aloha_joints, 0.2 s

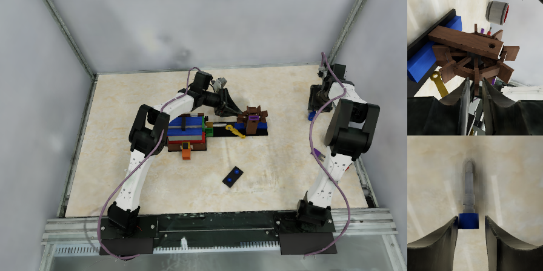R joints -17 117 87 -31 -3 -5, 453 -437 49, 47 -8 -88, -21 -98 -2, 34. L joints -30 141 111 -11 55 -57, 417 -110 100, -2 -93 -37, 2 -37 93, 14. Camera -194 7 963, 51 2 -86, -2 -100 -4
[-0.522, 2.462, 1.932, -0.183, 0.957, -0.992, 0.16, -0.292, 2.040, 1.510, -0.547, -0.056, -0.082, 0.38]

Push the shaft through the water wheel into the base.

[-0.524, 2.457, 1.923, -0.177, 0.956, -0.994, 0.15, -0.292, 2.040, 1.510, -0.547, -0.056, -0.080, 0.37]
